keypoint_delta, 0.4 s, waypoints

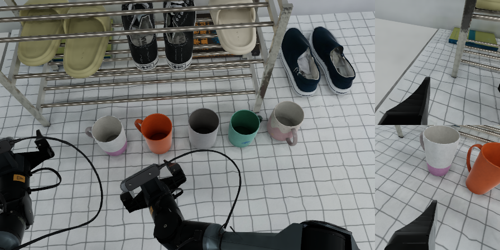R -103 737 252, -35 60 72, 87 -8 49, 99. L -402 665 305, -36 40 84, 92 0 39, 99. Camera 837, -1 88 47, 100 1 0

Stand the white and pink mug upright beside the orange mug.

done
